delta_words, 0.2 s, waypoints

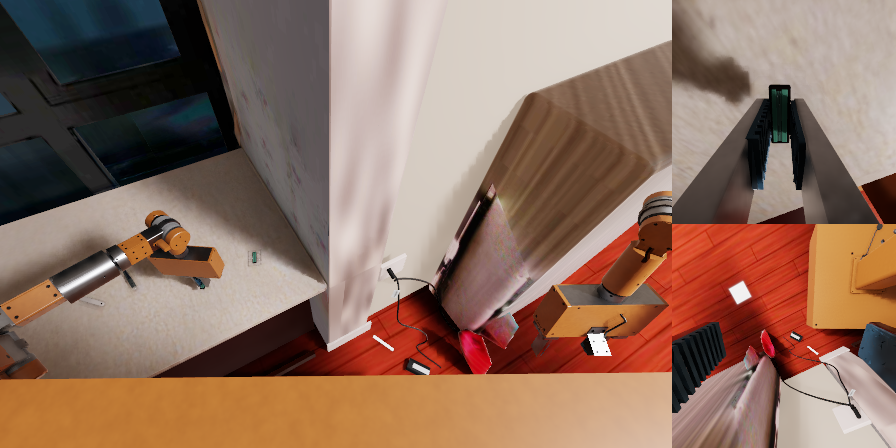R 428 631 172, 0 97 -24, -100 -1 -2, 88. L -388 836 411, 0 100 0, 100 0 -8, 12. Base. Camera 885, -1 81 59, 100 1 0

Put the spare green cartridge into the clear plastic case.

R right 0 tipaway 0 L up 6 away 3 tipaway 0 close 8
